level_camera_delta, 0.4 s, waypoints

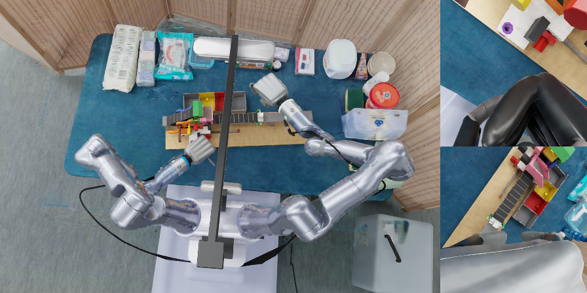R 139 1014 489, -28 96 9, -61 -24 75, 20, tips -11 101 115, -23 126 133, -28 81 85, -45 82 78, -63 85 73. L -61 1212 333, 13 99 5, 77 -13 62, 14, tips -6 94 115, 14 113 144, 16 84 79, 34 89 74, 51 87 66. Camera 1304, 0 96 29, 100 0 0

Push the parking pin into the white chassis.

R499501499500500500505t500500499i500499500 L492489510512506509486t500500500i500500500m500500500l500500500
